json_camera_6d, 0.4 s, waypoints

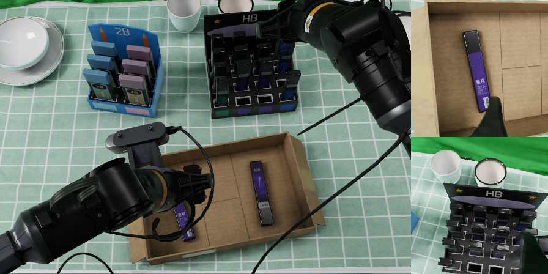R 131 -183 678, -14 -34 93, 97 -22 6, 22. L -45 80 706, 23 9 97, 96 -21 -21, 61. Camera 851, -1 -39 -92
{"right": {"position": [0.131, -0.183, 0.678], "rotation": [-0.185, -0.913, -0.364, 0.973, -0.221, 0.061], "gripper": 0.022}, "left": {"position": [-0.045, 0.080, 0.706], "rotation": [-0.181, -0.974, 0.139, 0.955, -0.207, -0.210], "gripper": 0.061}}

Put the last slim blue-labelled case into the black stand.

{"right": {"position": [0.156, -0.189, 0.733], "rotation": [-0.089, -0.942, -0.323, 0.994, -0.103, 0.027], "gripper": 0.000}, "left": {"position": [-0.039, 0.061, 0.710], "rotation": [-0.115, -0.993, 0.015, 0.974, -0.116, -0.196], "gripper": 0.061}}
